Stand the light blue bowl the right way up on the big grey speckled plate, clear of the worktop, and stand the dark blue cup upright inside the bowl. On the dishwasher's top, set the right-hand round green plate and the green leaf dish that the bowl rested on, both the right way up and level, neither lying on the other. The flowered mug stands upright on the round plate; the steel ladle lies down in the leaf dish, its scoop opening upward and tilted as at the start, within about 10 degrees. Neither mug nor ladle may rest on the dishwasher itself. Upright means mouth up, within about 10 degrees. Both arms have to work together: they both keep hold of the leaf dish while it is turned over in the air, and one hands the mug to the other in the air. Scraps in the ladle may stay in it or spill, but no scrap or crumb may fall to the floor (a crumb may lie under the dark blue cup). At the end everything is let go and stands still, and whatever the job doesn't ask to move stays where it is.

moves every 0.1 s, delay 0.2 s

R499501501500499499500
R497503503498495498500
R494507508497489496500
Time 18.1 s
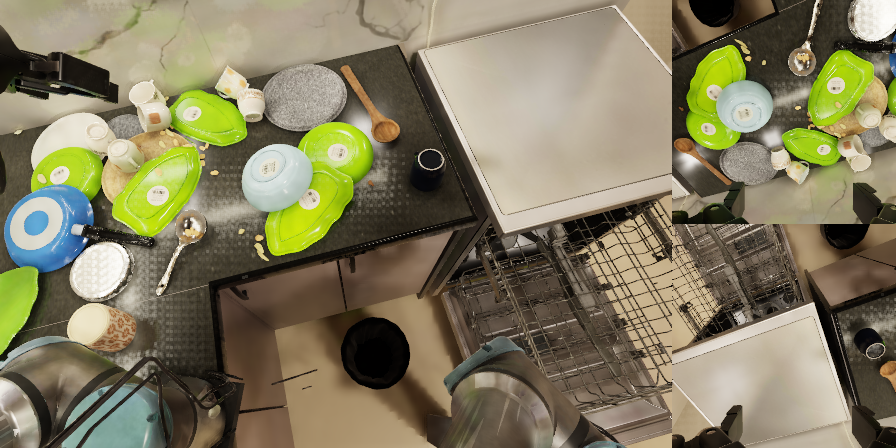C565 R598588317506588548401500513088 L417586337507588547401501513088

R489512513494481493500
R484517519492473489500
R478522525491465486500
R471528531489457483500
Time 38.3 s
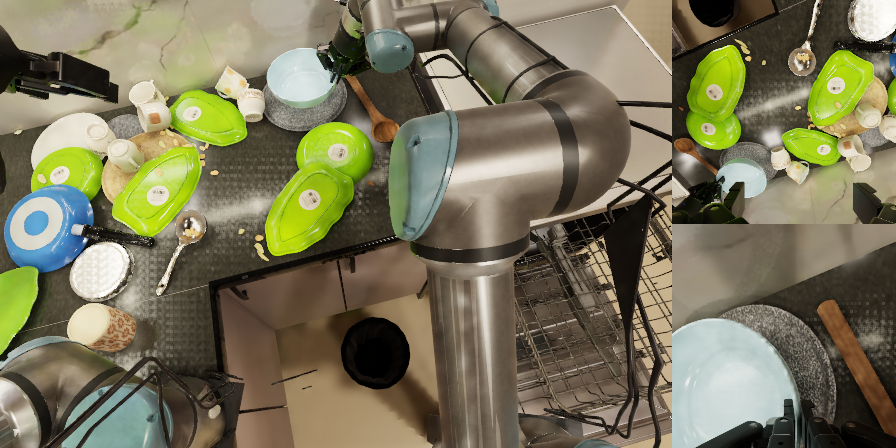C565 R488674428467593516594534497008 L417586337507588547401501513088

R500520499
R500511499
R500506499
R499503499
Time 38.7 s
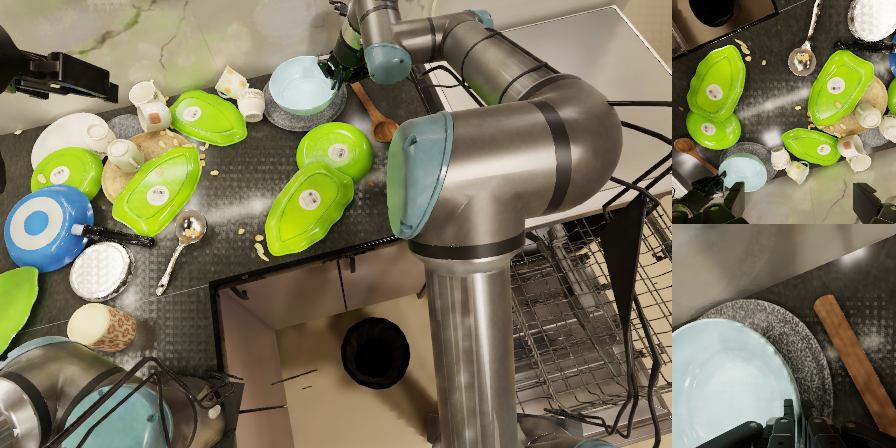C565 R489680428468593517595532499008 L417586337507588547401501513088

hold
hold
R500498500
R500498500
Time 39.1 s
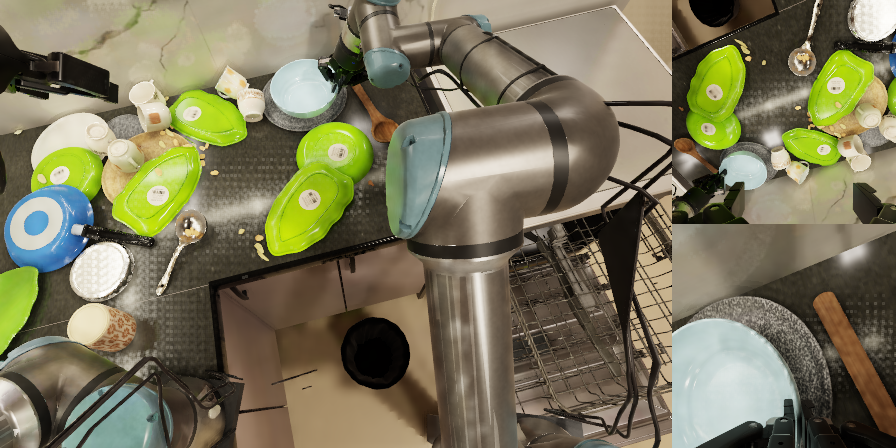C565 R488681428469593518595532500008 L417586337507588547401501513088

R500498500
R500497501
R500497501
R500497501
R500498501
hold
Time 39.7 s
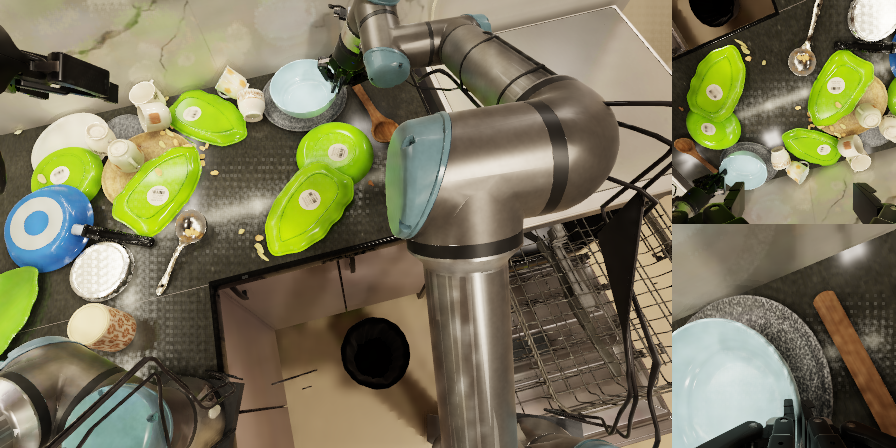C565 R488681428469593517595532499008 L417586337507588547401501513088

R501499501500500500540
R501499500500500500540
R503493499500500500540
R504488498500500500540
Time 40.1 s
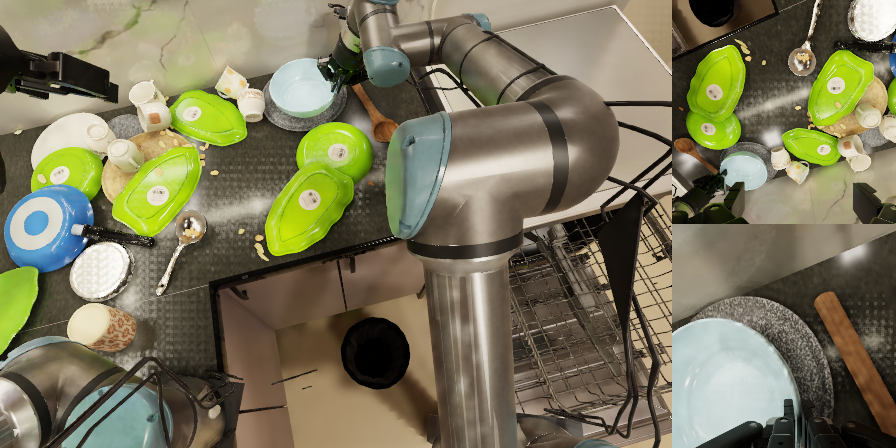C565 R488681428469593517595532499008 L417586337507588547401501513088

R506484497500500500540
R507482495500500500540
R506485495500500500540
R504489496499500500539
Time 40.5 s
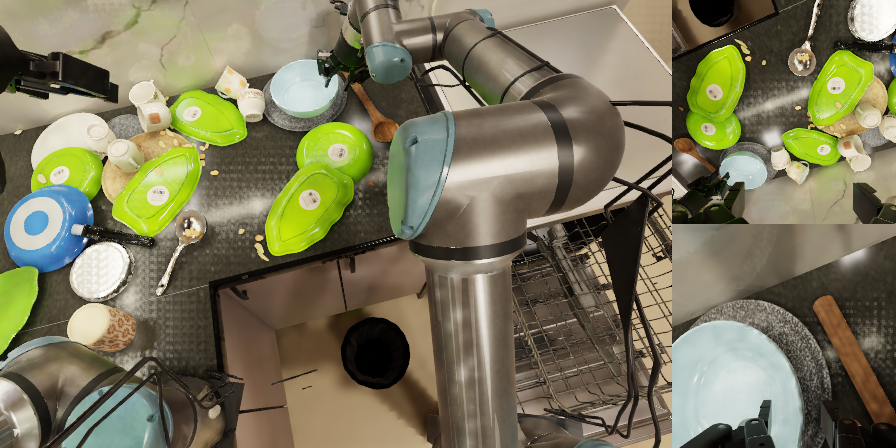C565 R489678428468593518595532499046 L417586337507588547401501513088

R503494497499500500536
R501498498499500500525
R501499499500500500510
hold
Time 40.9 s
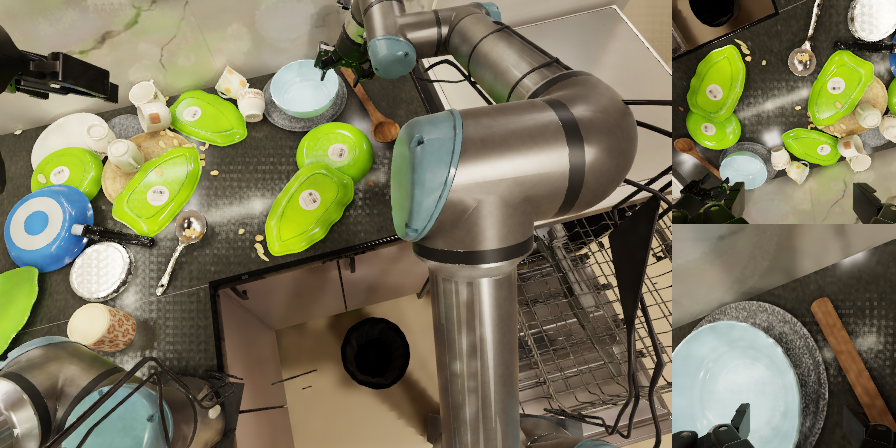C565 R490675427468593517595532499081 L417586337507588547401501513088

hold
hold
hold
hold
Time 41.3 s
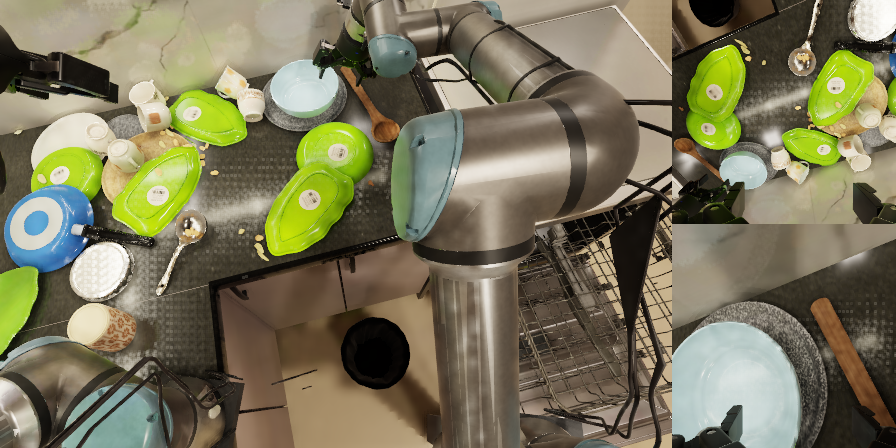C565 R490674427468593517595532499087 L417586337507588547401501513088

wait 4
R508500494498501498500
R529499478494502495500
R558498452489503490500
R588495420483503485500
R577496428485503487500
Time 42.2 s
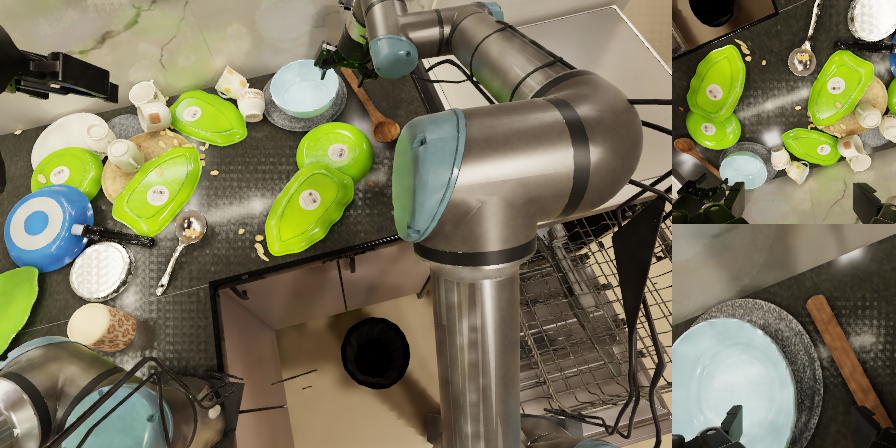C565 R493675425470594516595531498087 L417586337507588547401501513088

R591494404481502485500
R597492385477502484500
R578493404481501487500
R580492391480501486500
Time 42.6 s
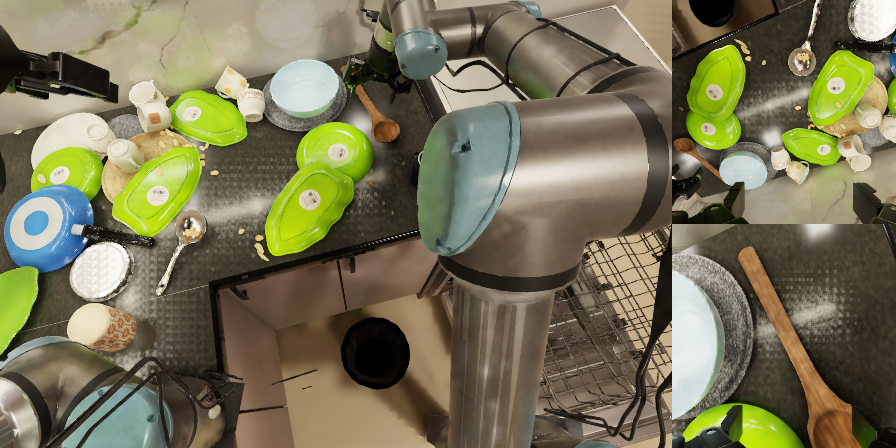C565 R513674407481598504598519492087 L417586337507588547401501513088

R571492394481500488500
R559493407483500490500
R541495432488500493500
R525497457492500496500
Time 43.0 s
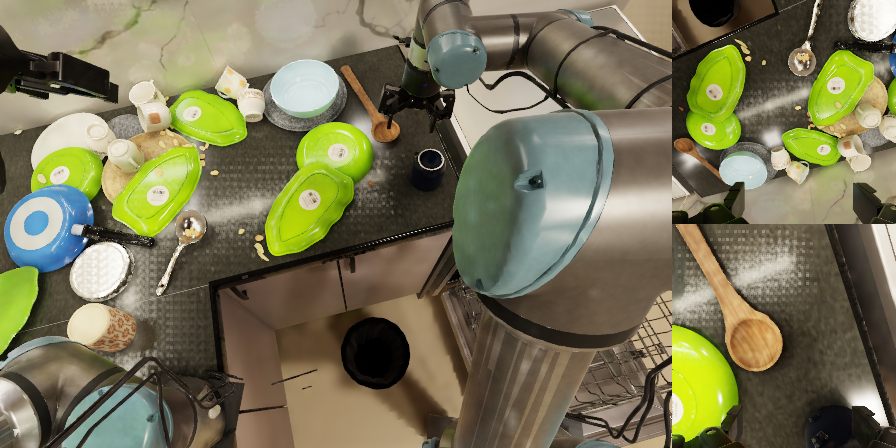C565 R532672382493599488599506489087 L417586337507588547401501513088

R513498476496500498500
R506499488
R503500494
R501500497
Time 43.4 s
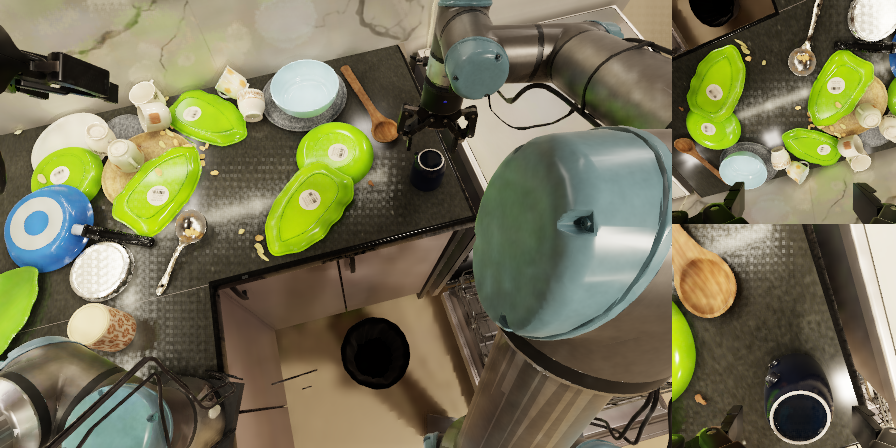C565 R540671369497598480599501489087 L417586337507588547401501513088

hold
hold
hold
hold
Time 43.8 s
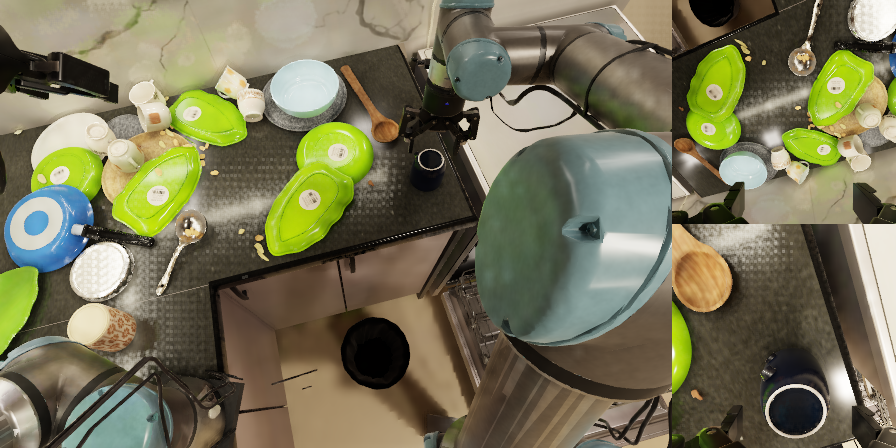C565 R541671368497598479599500489087 L417586337507588547401501513088

hold
R500512499
R499533495
R499544492
R499540492
R499529493
R499518496
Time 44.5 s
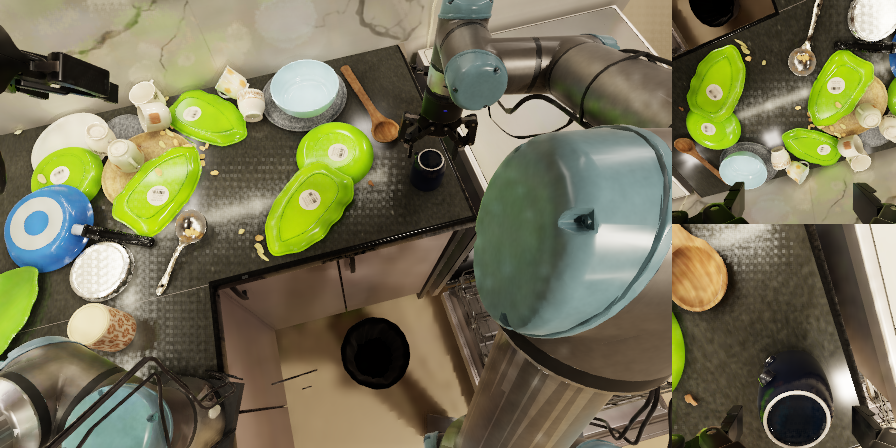C565 R541676367497598480599500489087 L417586337507588547401501513088

R499510498
R499506499
R499503499
R499502499
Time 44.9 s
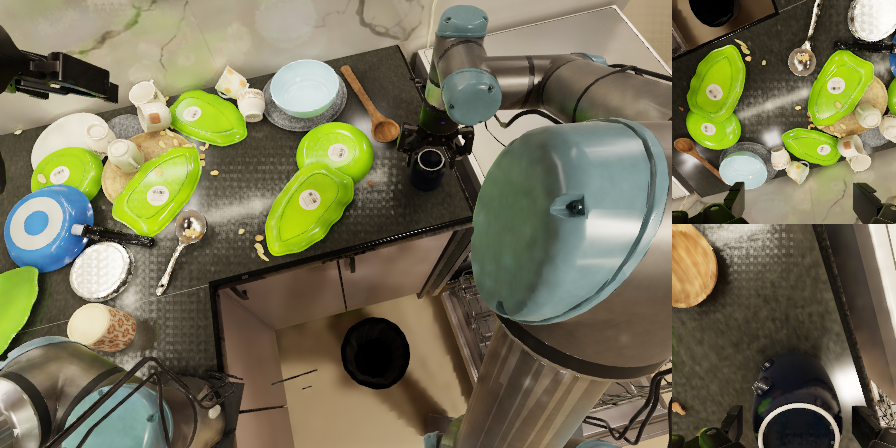C565 R540681366497598480599500489087 L417586337507588547401501513088

hold
hold
hold
hold
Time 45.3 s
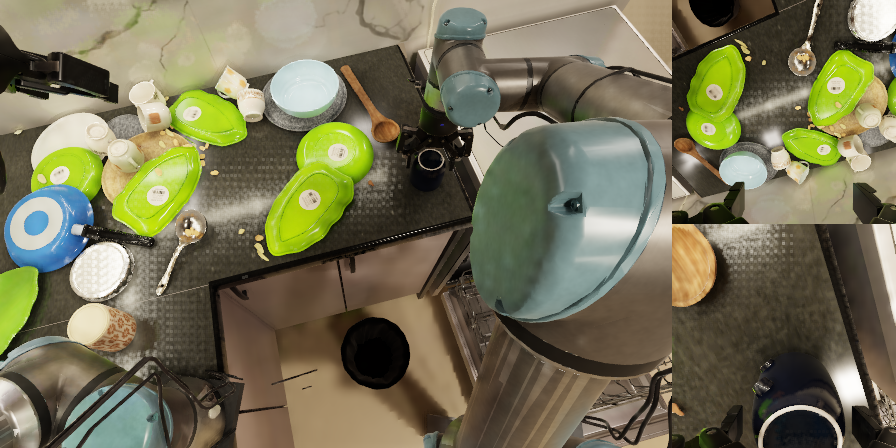C565 R540682366497598479599500489087 L417586337507588547401501513088

R501499500500500500460
R501498500500500500460
R501492500500500500460
R501486500
R501484501500500500460
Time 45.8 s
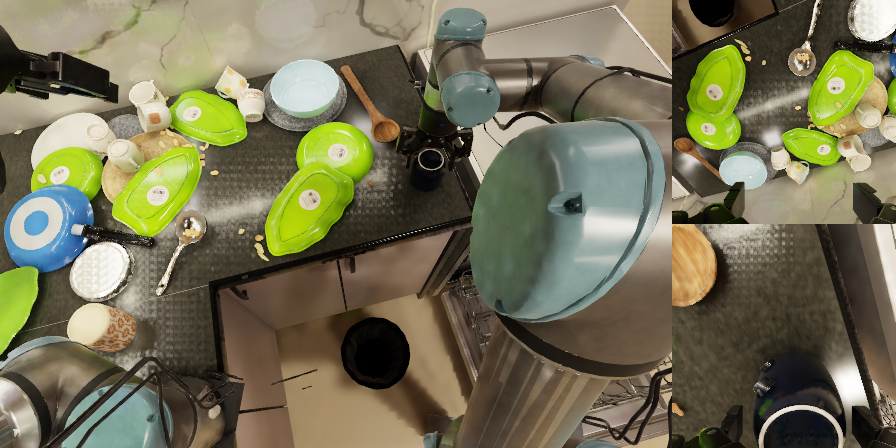C565 R540682366497598479599500489084 L417586337507588547401501513088

R501480502500500500460
R501478502500500500460
R500476502500500500460
R500475502
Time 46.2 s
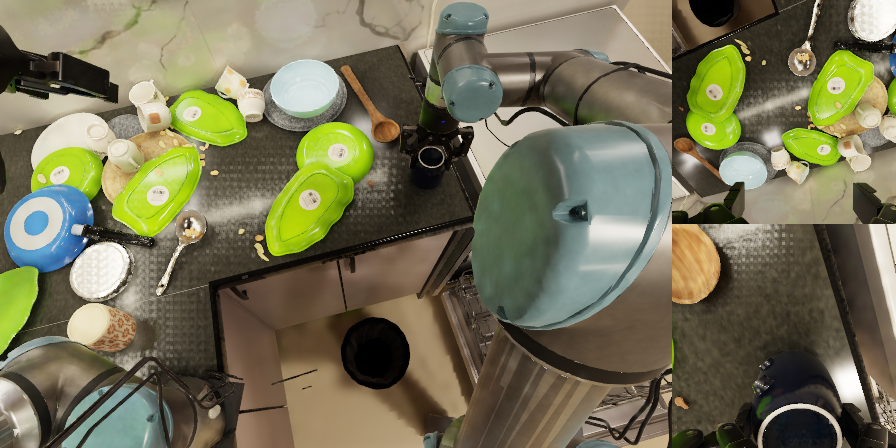C565 R540679365497598479599500489073 L417586337507588547401501513088

R500479501
R500484501
R500490501
R500493501
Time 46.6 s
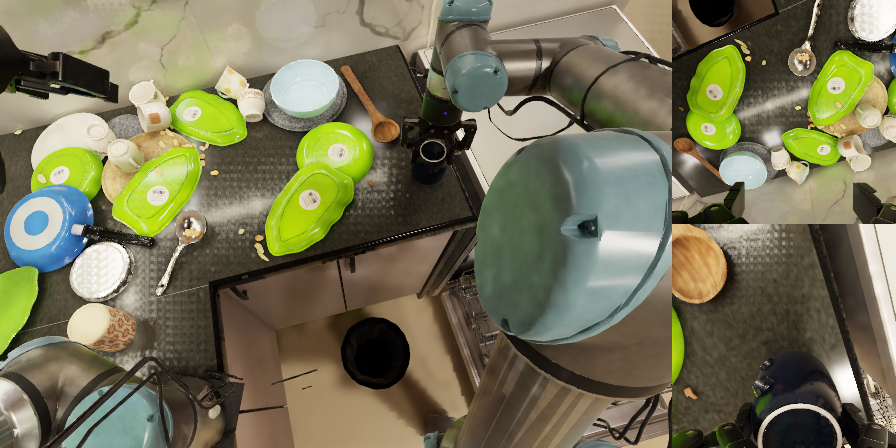C565 R540674365497598478599500489073 L417586337507588547401501513088

R500496501
R500497501
R500498501
R500498501
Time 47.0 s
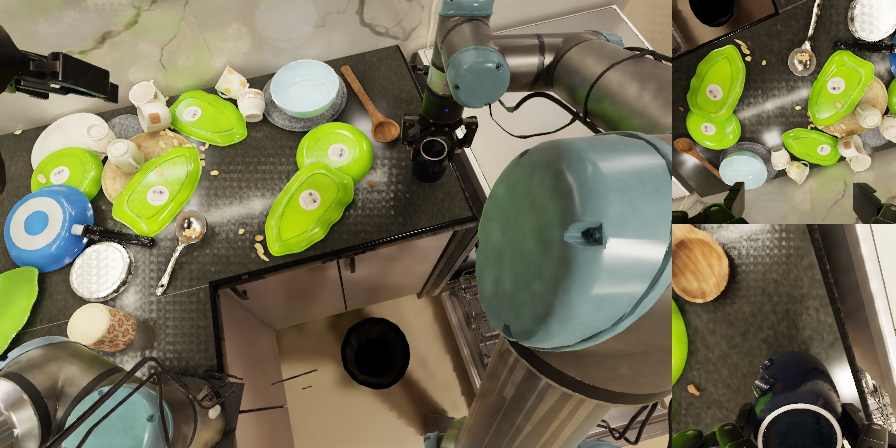C565 R540672365497598478599500489073 L417586337507588547401501513088

hold
hold
hold
hold
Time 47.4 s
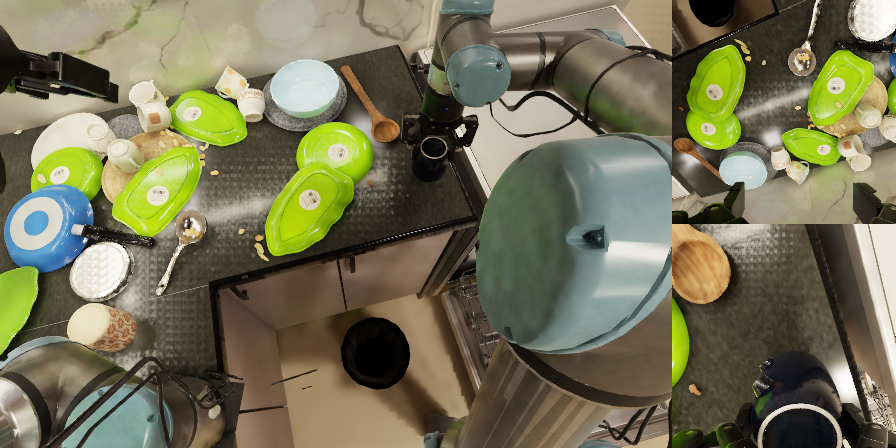C565 R540672366497598479599500489073 L417586337507588547401501513088

L503502501500502500500
L512508502502508499500
L525517504504516497500
L540527504507526496500
L554536502511536495500
L564541498515544495500
